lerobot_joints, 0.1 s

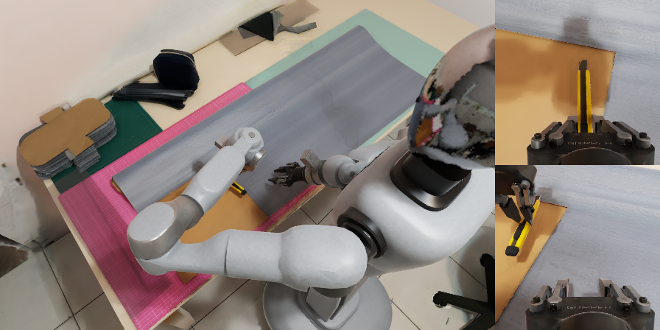R joints -52 56 -40 129 70 -31 73, 356 -6 56, 67 22 -71, 31 -95 0, 41. L joints -11 -46 71 -110 -151 4 -75, 440 131 59, 25 5 -97, 18 -98 -1, 19. Camera -2 428 1053, 39 -34 -86, -65 -76 0
{"right_j1.pos": -51.7, "right_j2.pos": 56.3, "right_j3.pos": -39.7, "right_j4.pos": 128.5, "right_j5.pos": 69.9, "right_j6.pos": -31.5, "right_j7.pos": 73.4, "right_grip.pos": 41, "left_j1.pos": -11.5, "left_j2.pos": -46.0, "left_j3.pos": 71.0, "left_j4.pos": -110.3, "left_j5.pos": -150.6, "left_j6.pos": 4.4, "left_j7.pos": -74.5, "left_grip.pos": 19}

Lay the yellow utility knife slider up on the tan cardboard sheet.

{"right_j1.pos": -49.4, "right_j2.pos": 55.6, "right_j3.pos": -41.6, "right_j4.pos": 128.6, "right_j5.pos": 70.8, "right_j6.pos": -30.0, "right_j7.pos": 74.0, "right_grip.pos": 41, "left_j1.pos": -11.1, "left_j2.pos": -34.4, "left_j3.pos": 71.5, "left_j4.pos": -114.4, "left_j5.pos": -146.5, "left_j6.pos": 14.8, "left_j7.pos": -69.3, "left_grip.pos": 0}
